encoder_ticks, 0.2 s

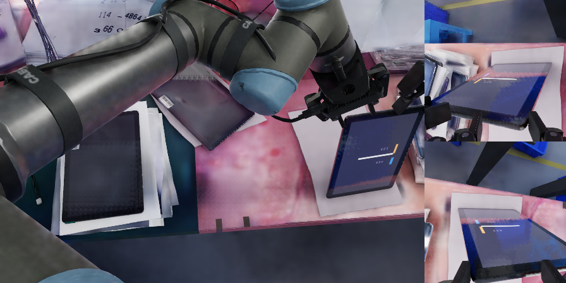R joints -92 -87 -108 -89 106 -195, 387 -376 236, -24 30 -92, -16 93 34, 74. L joints -124 -106 -96 -55 62 134, 374 -265 241, -12 -50 -86, -16 86 -48, 52. Camera 19 11 826, 46 -1 -89, -2 -100 0
1004,1062,821,1033,3257,-176,74,636,845,959,1423,2751,3578,52

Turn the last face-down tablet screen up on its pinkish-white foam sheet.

1010,1037,837,1045,3262,-171,73,647,830,974,1420,2746,3591,51
